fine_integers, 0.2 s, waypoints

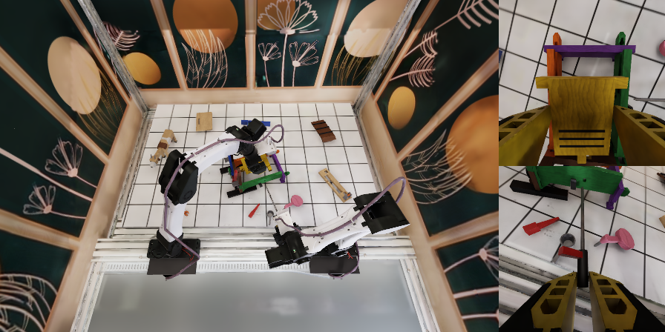R 76 -119 55, 71 12 -70, 33 -93 17, 14. L 339 -26 107, 18 -31 -93, -94 -33 -7, 75. Camera -182 3 951, 51 1 -86, -1 -100 -1
7564,-11879,5480,28085,5806,12067,1370,33903,-2567,10663,23943,-17154,4967,7547

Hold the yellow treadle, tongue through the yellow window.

7662,-12280,5558,27983,5842,12052,0,33878,-2774,10005,23962,-17105,4929,3465
